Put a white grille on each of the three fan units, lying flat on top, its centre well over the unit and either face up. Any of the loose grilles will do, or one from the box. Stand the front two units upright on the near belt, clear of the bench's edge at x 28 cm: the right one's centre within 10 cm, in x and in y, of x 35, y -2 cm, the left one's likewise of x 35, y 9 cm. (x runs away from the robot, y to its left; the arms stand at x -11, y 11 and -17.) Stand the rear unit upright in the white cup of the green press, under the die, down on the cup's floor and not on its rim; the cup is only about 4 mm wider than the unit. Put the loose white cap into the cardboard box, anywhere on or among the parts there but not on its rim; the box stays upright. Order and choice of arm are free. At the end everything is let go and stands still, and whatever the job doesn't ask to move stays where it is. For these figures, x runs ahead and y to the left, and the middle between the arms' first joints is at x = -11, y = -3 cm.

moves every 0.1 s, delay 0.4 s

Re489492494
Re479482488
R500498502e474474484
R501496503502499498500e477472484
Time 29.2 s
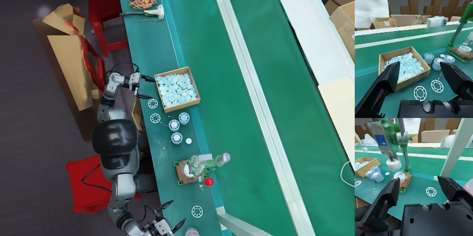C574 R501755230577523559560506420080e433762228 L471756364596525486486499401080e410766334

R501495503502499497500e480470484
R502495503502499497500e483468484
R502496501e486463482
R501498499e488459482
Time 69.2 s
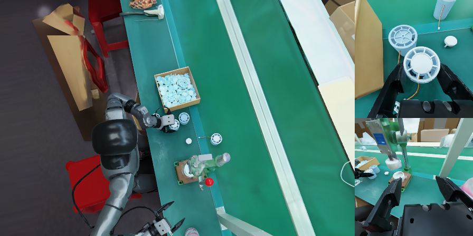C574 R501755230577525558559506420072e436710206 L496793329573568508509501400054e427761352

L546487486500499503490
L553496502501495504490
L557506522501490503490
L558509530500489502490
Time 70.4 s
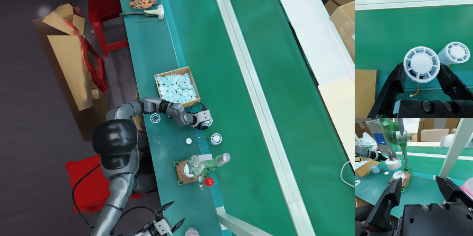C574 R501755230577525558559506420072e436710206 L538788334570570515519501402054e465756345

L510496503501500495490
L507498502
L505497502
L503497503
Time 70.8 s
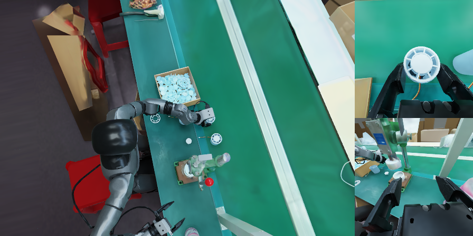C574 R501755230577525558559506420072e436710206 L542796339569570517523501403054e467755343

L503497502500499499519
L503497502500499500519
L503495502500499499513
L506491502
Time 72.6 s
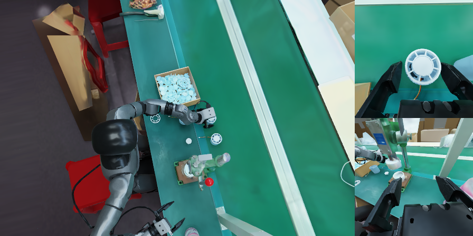C574 R501755230577525558559506420072e436710206 L544795339572568518524501403071e467755343

L476481493502496487500
L474478494504495479500
L471472497507494474500
L462473498508493474500
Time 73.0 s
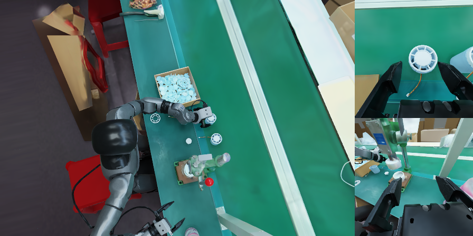C574 R501755230577525558559506420072e436710206 L539791339572567520524502403071e463757346

L455477498507494475500
L456483499506495478500
L460487499506495480500
L471493498505496485500
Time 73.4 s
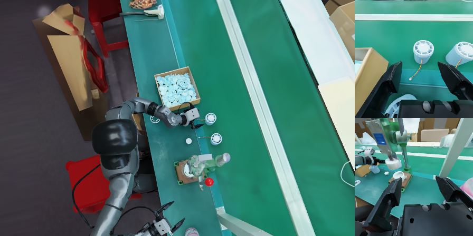C574 R501755230577525558559506420072e436710206 L527786338583549528531502405071e449764348

L478498499504498490500
L488502498502499495500
L493505498
L496505497
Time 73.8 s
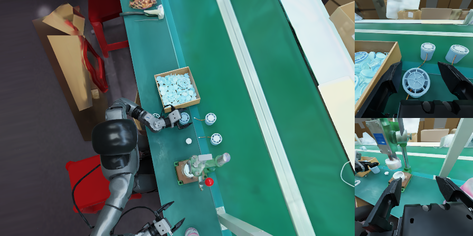C574 R501755230577525558559506420072e436710206 L512781339589525537538501408071e432766347

L496506497
L496506497
L496506497
L496505498
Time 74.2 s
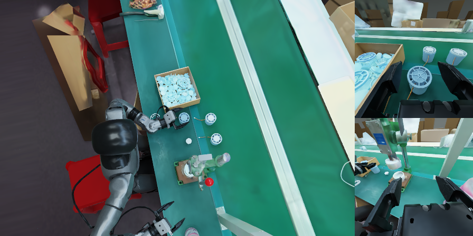C574 R501755230577525558559506420072e436710206 L509780339590516540540501409071e428766346

L498503499
L499501499
hold
hold
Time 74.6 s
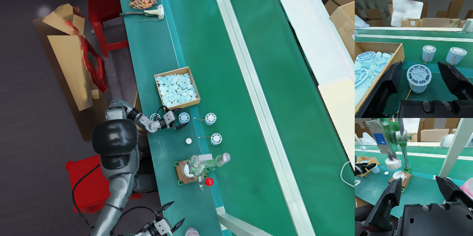C574 R501755230577525558559506420072e436710206 L509781339590517540540501408071e428766346

L499508500
L499516501
L500522501
L500523501
L500519501
L500515501
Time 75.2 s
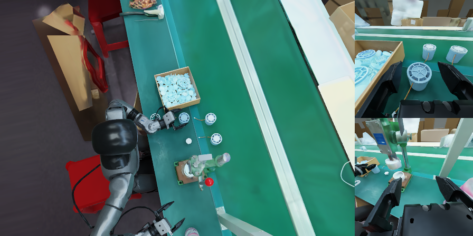C574 R501755230577525558559506420072e436710206 L508783339590518540541501409071e427767345

L500510500
L500506499
L500502499500501500468
L501501499500501500468
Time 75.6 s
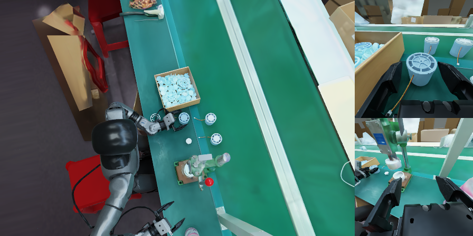C574 R501755230577525558559506420072e436710206 L508790339590518540541501409071e427768343

L501500499500501500482
L500501499500500500488
L500501499500500500487
L500500500500500500487
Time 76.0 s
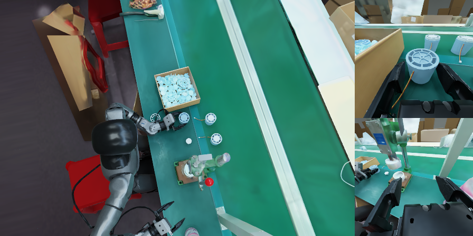C574 R501755230577525558559506420072e436710206 L508792339590518540541501409056e427769342

L500500500
hold
hold
hold
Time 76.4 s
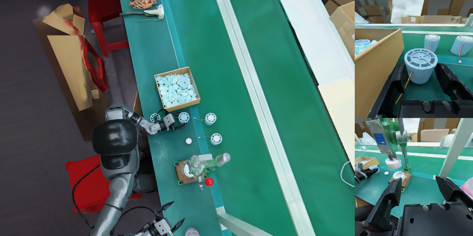C574 R501755230577525558559506420072e436710206 L508792339590518540541501409053e427769342

L500492500
L500484500
L499479487499507500490
L497480477499512500490
L496482460499521500490
L495484448498528500490
L494485442498531500490
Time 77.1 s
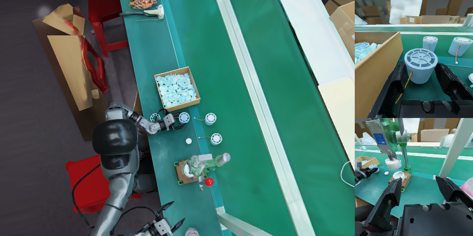C574 R501755230577525558559506420072e436710206 L508789338591518537538502407053e427768343

L493485441499531499490
L493485441499531499490
L492485441499532499490
L492487444499532500490
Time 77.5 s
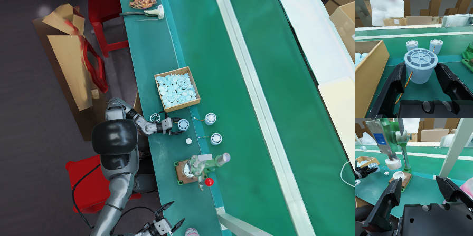C574 R501755230577525558559506420072e436710206 L507783325597519513513502401053e426765347

L491490447499532501490
L491493452499530501490
L491494456499528501490
L493496467499521502490
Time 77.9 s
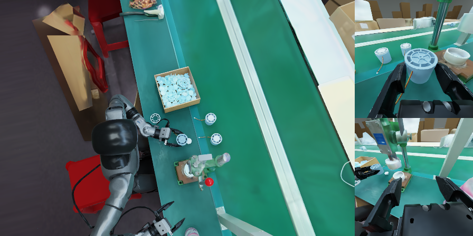C574 R501755230577525558559506420072e436710206 L505778304595518475474502403053e430763350

L496498475499515502490e510505494
L498499487499507502490e503505494
L501498496
L502498502
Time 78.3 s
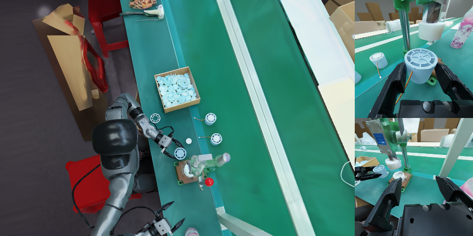C574 R501755230577525558559506420072e436710206 L503775287580518443441502419053e437763351

L502496500
L502496500
L502496501
L502496501
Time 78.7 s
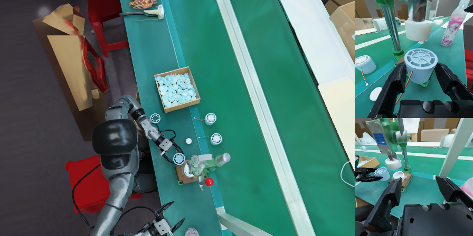C574 R501755230577525558559506420072e436710206 L502776282573520435434500425053e439764350

L501497500
L500498500
hold
hold
hold
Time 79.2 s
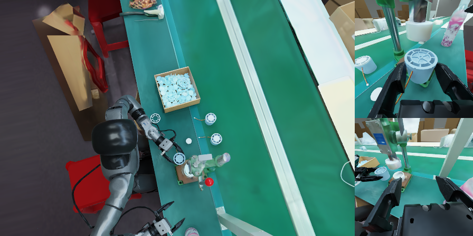C574 R501755230577525558559506420072e436710206 L502775283574520435434500425053e439764350

L503500497
L505500494
L510501490
L512504489
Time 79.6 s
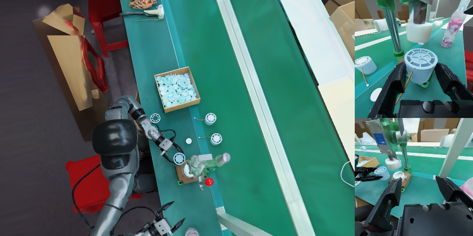C574 R501755230577525558559506420072e436710206 L502775282574519435434500425053e439764349

L515506487
L518504485502499502490
L518503485503499504490
L517504486505500506490
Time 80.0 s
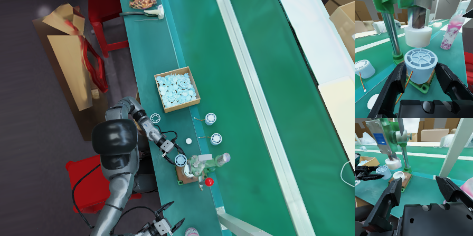C574 R501755230577525558559506420072e436710206 L504774280573517434433500425054e442766347

L515505488505500506490
L514506491504499505490
L511507495503498504490
L508508497502498502490
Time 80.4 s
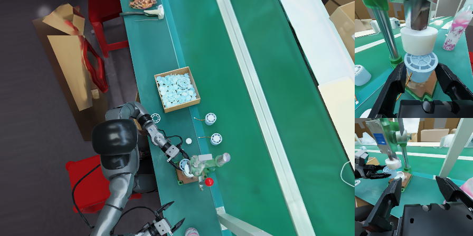C574 R501755230577525558559506420072e436710206 L510774274573520435433501426053e448767342

L507506498
L507505497
L505504497
L504504497
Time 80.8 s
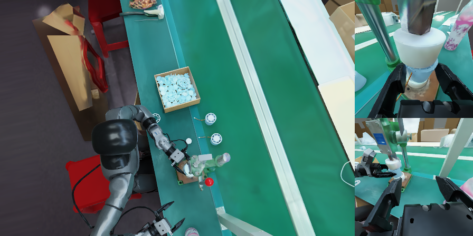C574 R501755230577525558559506420072e436710206 L514775270572526435433500426053e454768338

L502506499
L501508499500501499490
L500510501499500497490
L499513503498500496490
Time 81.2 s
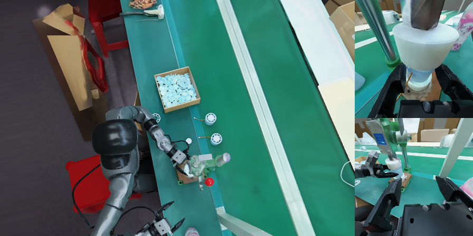C574 R501755230577525558559506420072e436710206 L515776270573526436434499425053e455768337

L499513503499500497490
L498514503501500498490
L497514502502500500516
L498514502503500502516
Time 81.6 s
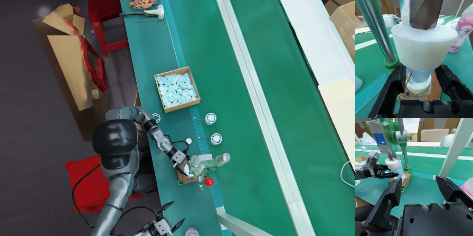C574 R501755230577525558559506420072e436710206 L516776269573520435434499425053e454768336

L498510501503501502511
L499502499
L500502499
L500502499
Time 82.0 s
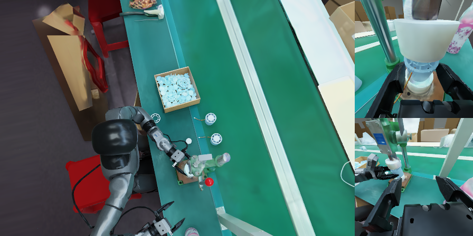C574 R501755230577525558559506420072e436710206 L516779270574516435434499424062e451769337

L500502499
L499502499
hold
hold
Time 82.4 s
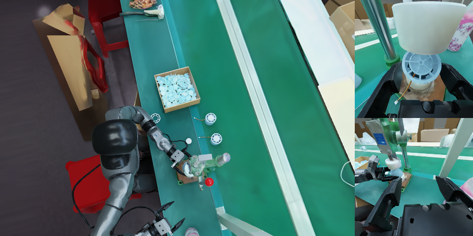C574 R501755230577525558559506420072e436710206 L515780271574518435434500425068e451769337

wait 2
L499496501496500495500
L498493502491500491500
L497490503488499487500
L497488504487499485500
L497490503488500486500
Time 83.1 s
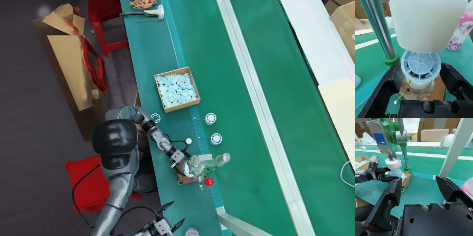C574 R501755230577525558559506420072e436710206 L515780270574518435434500425068e451769337

L497492503489500487500
L498495503493500491500
L499497503496500495500
L499498502498500498472
